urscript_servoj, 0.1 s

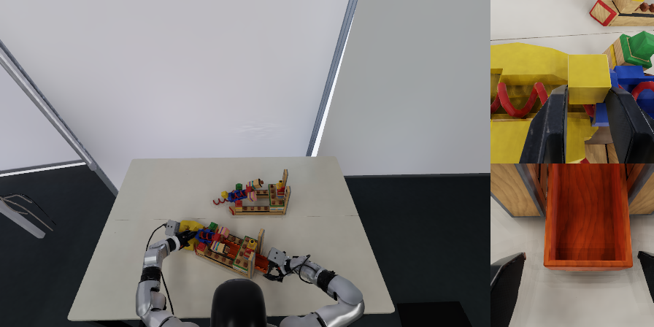R joints -63 -80 82 -11 63 9 24, 272 -113 39, 29 65 -71, 90 -43 -2, 73. L joints -51 54 -23 39 -60 38 -39, 406 194 82, 65 -59 -48, -41 -80 43, 24. Camera -64 -9 1015, 67 -3 -74, -4 -100 0
servoj([-1.0930, -1.3997, 1.4294, -0.1881, 1.1014, 0.1601, 0.4244]) # right
rq_move(30) # right
servoj([-0.8888, 0.9358, -0.4060, 0.6755, -1.0492, 0.6672, -0.6802]) # left
rq_move(181) # left

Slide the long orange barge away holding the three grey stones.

servoj([-1.0848, -1.3071, 1.4389, -0.1256, 1.0855, 0.1679, 0.3834]) # right
rq_move(31) # right
servoj([-0.8753, 0.9299, -0.4180, 0.6681, -1.0449, 0.6733, -0.6869]) # left
rq_move(227) # left
